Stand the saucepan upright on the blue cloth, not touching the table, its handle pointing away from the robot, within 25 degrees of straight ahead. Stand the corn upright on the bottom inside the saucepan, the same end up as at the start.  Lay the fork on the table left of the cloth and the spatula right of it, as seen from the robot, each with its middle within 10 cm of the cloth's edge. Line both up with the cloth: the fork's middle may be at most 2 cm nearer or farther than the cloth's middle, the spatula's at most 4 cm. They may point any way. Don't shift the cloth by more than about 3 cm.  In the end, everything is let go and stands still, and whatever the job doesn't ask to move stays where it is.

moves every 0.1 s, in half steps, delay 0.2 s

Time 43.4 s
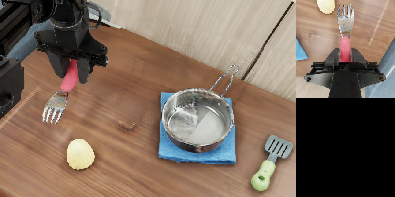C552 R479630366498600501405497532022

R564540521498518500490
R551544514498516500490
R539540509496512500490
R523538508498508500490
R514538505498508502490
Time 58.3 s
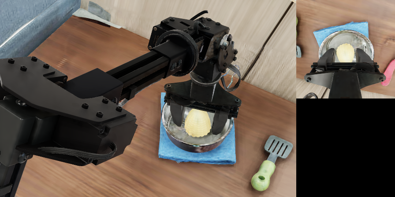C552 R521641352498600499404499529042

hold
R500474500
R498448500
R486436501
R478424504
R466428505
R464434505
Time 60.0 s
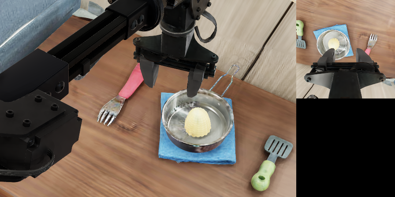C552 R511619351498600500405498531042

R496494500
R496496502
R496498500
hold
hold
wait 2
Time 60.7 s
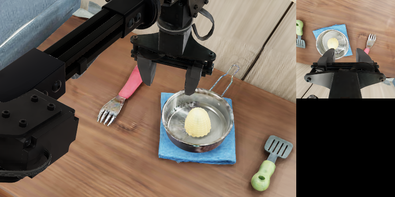C552 R510619351498600500405498531042

hold
hold
hold
hold
hold
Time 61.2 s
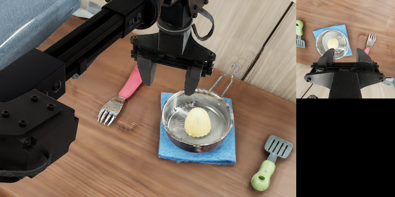C552 R510619351498600500405498531042

hold
hold
hold
hold
hold
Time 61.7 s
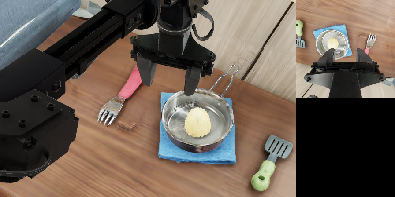C552 R510619351498600500405498531042

done
